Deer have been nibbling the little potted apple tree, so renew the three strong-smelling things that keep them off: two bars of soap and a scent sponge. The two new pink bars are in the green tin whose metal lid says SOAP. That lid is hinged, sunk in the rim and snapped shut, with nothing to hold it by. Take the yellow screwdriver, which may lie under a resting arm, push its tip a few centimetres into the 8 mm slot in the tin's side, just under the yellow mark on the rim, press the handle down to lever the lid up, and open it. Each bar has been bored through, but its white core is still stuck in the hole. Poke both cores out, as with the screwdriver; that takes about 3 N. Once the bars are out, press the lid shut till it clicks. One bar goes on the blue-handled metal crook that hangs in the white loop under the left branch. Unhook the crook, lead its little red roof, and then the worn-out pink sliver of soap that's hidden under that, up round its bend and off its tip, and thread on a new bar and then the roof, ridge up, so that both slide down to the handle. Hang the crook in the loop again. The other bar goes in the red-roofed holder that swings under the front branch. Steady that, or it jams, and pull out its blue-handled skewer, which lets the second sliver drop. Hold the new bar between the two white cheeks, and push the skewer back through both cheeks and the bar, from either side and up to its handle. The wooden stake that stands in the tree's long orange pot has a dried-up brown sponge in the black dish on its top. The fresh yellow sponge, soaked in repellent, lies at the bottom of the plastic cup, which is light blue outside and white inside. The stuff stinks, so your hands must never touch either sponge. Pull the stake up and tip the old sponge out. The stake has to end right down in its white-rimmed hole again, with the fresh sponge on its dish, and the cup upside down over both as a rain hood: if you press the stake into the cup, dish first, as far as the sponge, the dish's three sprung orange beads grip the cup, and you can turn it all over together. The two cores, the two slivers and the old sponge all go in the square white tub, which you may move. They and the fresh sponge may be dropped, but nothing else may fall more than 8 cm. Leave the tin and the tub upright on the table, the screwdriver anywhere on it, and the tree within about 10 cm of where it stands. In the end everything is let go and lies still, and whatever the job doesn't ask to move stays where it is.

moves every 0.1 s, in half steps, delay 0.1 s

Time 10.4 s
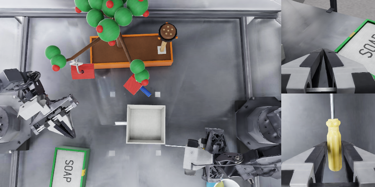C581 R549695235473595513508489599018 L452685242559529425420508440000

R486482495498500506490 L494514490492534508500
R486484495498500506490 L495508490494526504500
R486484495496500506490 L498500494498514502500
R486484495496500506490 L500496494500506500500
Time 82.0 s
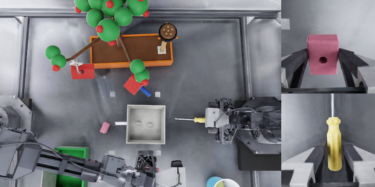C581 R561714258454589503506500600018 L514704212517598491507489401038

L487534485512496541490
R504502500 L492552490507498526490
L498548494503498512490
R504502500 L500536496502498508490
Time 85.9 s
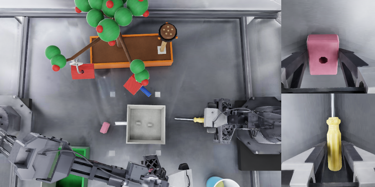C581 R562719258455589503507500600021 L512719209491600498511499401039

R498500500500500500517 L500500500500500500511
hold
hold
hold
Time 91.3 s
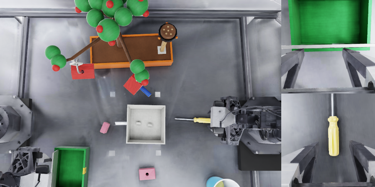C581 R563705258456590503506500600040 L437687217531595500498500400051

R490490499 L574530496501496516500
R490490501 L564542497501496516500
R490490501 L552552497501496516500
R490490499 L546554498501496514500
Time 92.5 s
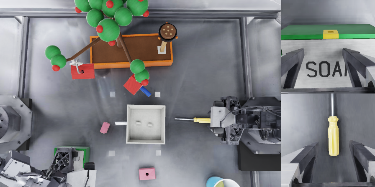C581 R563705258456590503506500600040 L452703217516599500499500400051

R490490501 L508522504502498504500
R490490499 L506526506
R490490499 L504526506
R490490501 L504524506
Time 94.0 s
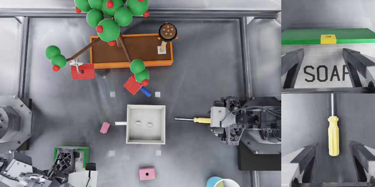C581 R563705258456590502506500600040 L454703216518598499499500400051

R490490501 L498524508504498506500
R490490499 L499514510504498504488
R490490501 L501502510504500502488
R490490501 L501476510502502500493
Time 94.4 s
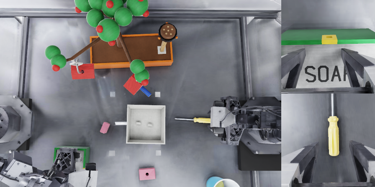C581 R563705258456590503506500600040 L454703216518598500499500400047

R490490499 L503450510500504496500
R490490501 L517450517497514476500
R490490501 L529462525496524460500
R490490499 L530480535498528452500
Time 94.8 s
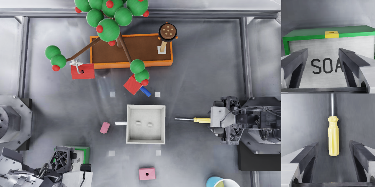C581 R563705258456590503506500600040 L454696218526597498492500400040

R490490501 L530488541497530450500
R490490501 L526492547501530450500
R490490499 L523492553503528450500
R490490501 L515492563505526448500
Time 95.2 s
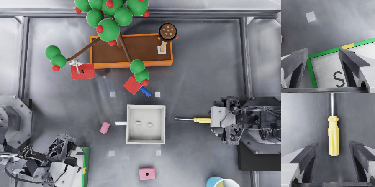C581 R563705258456590502506500600040 L459692225554584489473505404040

R490490501 L508492576507524446500
R490490501 L499492594509514447500
R490490499 L487494607511506449500
R490490499 L480496611514498455500
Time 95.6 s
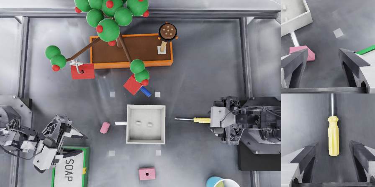C581 R563705258456590503506500600040 L460689236575564485466519408040

R490490501 L474500609512492463500
R490490501 L473500603508488470500
R490490499 L473500601507484474500
R490490499 L473504599499480478500
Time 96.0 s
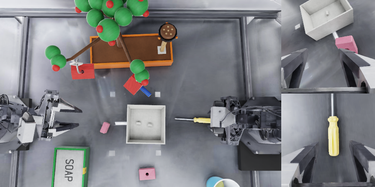C581 R563705258456590503506500600040 L456685259592539495479539411040

R490490501 L473502599493480478500
R490490501 L471500606485482473500
R490490501 L470498612478482465500
R490490499 L475492605478488459500
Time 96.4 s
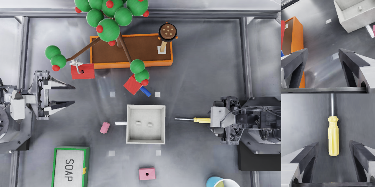C581 R563705258456590503506500600040 L451684278597525506495541409040

R490490499 L479490593480494457500
R490490501 L485496567482500467500
R490490501 L488498549487500475500
R490490501 L491502524491500486500
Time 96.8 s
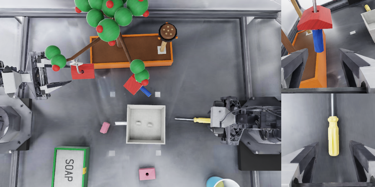C581 R563705258456590503506500600040 L447683293600504508506533406040

R490490499 L495504512494498494500
R490490501 L496506506494498498500
R490490501 L498506504494498498500
R490490501 L496506504494498498500
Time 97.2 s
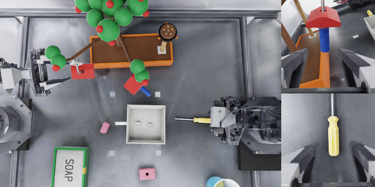C581 R563705258456590503506500600040 L447682295600500507507532406040

R490490499 L496506504494498498500
R490490499 L496506504494498498500
R492492500 L496506504
R492494500 L496506504
R492494500 L496506504
R492494500 L496506504
R492494498 L496506504
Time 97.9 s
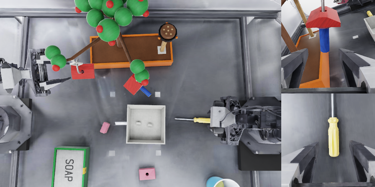C581 R562705258456590502506500600040 L446682295600499507507532405040

R492494498 L498506504
R492494500 L500504502
R492494500
R492494500
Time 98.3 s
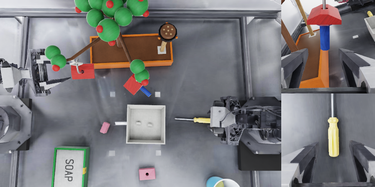C581 R562705258456590503506500600040 L446683295600499508508530405040

R492494498
R494494498
R494494500
R494494500 L522500499
R494494498 L542500500
R492492500 L554500497500504502500
R494494500 L550502497
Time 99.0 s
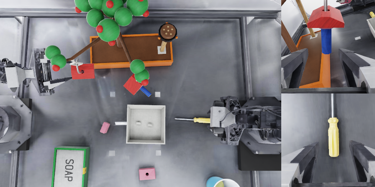C581 R562705258456590503506500600040 L450683295600499508508530405040

R494494500 L540500502
R494494498 L524500503
R494494498 L518500503
R494494500 L518500503
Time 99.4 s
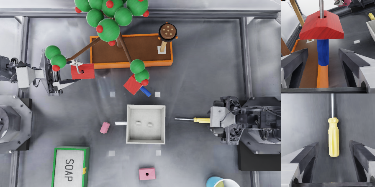C581 R562705258456590502506500600040 L457683295600500507507531405040

R494494500 L520500503
R494494500 L520500499
R494494500 L518500501
R494494498 L518500501498500502500
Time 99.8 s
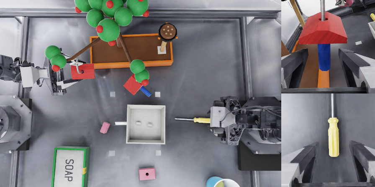C581 R562705258456590503506500600040 L459683296600500507507531405040

R494494498 L516500501
R492494500 L510498501
R494494500 L506496500
R494494500 L504496500
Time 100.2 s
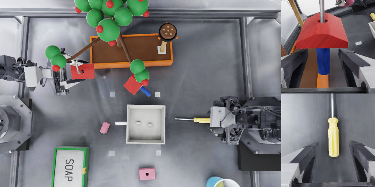C581 R562705258456590503506500600040 L462683296600501508507530405040

R494494500
R494494498 L502496500
R494494498 L502496500
R494494500 L502496500
R492494500 L502496500
R494494500 L502496500
R494494500 L502496500
R494494498
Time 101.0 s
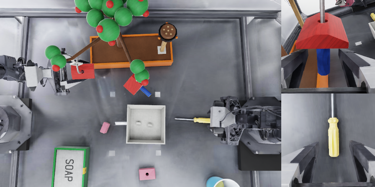C581 R562705258456590503506500600040 L462683296600501508507530405040

R494494498
R494494500
R494494500 L500498500502500500466
R494494500 L500496500502500500466
R494494500 L500498500500500500479
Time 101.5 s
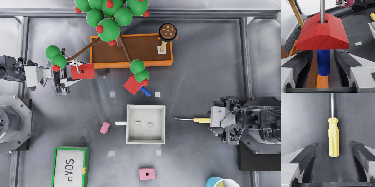C581 R562705258456590503506500600040 L462683296600501508507530405020

R494494498 L500498500500500500493
R494494498 L500498500500500500493
R494494500 L500498500500500500493
R494494500
R494494500
R494494500
R494494498
R494494500
R492494500
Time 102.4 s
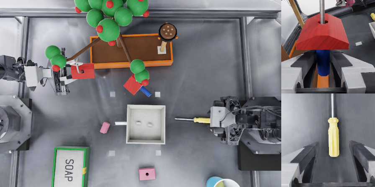C581 R562705258456590502506500600040 L462683296600501508507530405013

R494494500
R494494498
R494494500
R494494500
R494494500
R494494498
R494494498
R494494500 L500488494
R494494500 L497478490
R494494500 L499478478
R494494500 L498484470
R494494498 L498494470
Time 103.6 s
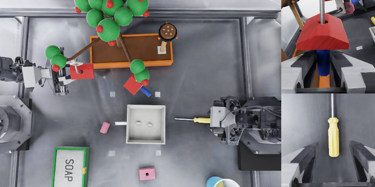C581 R562705258456590502506500600040 L463679294600500507507531405013

R494494498 L499498474
R494494500 L497502478
R494494500 L497502478
R494494500 L497504480
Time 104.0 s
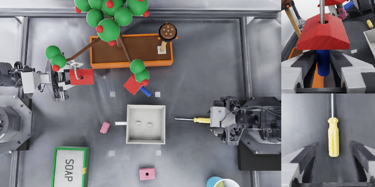C581 R562705258456590503506500600040 L463678290600500507507530405013

R494494500 L497506482
R494494500 L497506480
R494494498 L497506488
R494494498 L496504494
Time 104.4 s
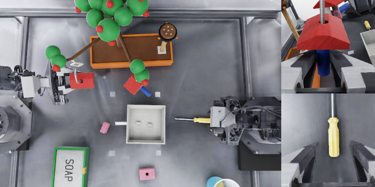C581 R562705258456590502506500600040 L463678288600500507507530405013

R494494500 L496506496
R494494500 L496506498
R494494500 L496504498
R494494500 L496506496
R494494498 L496506496
R494494498 L496506496
R494494500 L496506496
R494494500 L496506496
R494494500 L498504498
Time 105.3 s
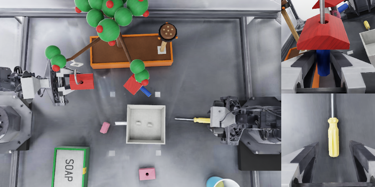C581 R562705258456590503506500600040 L463678287600500507507530405013

R494494500
R494494498
R494494498
R494494500
R494494500
R494494500500500502517 L501504490500502502490
R494494498500500502517 L505508480500506504490
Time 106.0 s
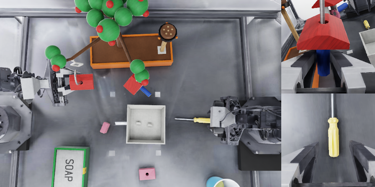C581 R562705258456590503506500600044 L463678287600501507507530405013

R494494500500502502509 L512512459498510508490
R494494498 L517516445499512512490
R494494498 L529516440501522524490
R494494496 L537512444504532536490
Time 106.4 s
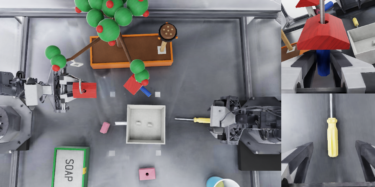C581 R562705258456590503507500600057 L465681279600507500498529404013

R494494496 L544506456514530543490
R494494496 L548502464526528547490
R494494496 L546496468536520544490
R494494496 L547488476544512542490
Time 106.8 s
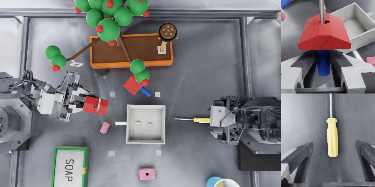C581 R562705258456590503507500600057 L472684269592535484472531409013

R494494498 L543476484548502532490
R494494498 L544464492553494523490
R494494498 L540454500555484511490
R494496498 L540444504556480499490
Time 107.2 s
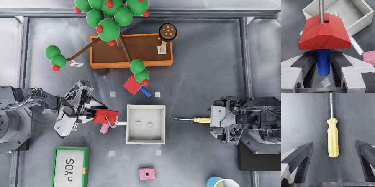C581 R562705258455589503507500600057 L477684263581559494461545419013

R494496498 L540440506553476487490
R494496498 L540440506551474479490
R494496498 L542436502548474468490
R494496498 L542438500548478460490
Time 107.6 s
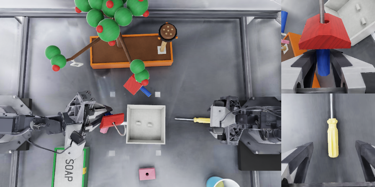C581 R562704258455589503507500600057 L481678262581554522473568432013

R496498498 L542438498544482450490
L538440498541486446490
L522450507543496470490
L511452513544504494490
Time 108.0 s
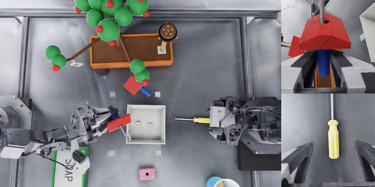C581 R562704258455589503507500600057 L487671262587526541498587451013

L503456522540506508490
L501450526538506508490
L503446526538506508490
L505444524538504508490
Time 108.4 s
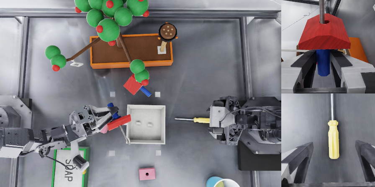C581 R561704258455589503507500600057 L487668263588522541489596472013

L507440522536504508490
L511438519536504508490
L513434517534504506490
L513434517534504506490
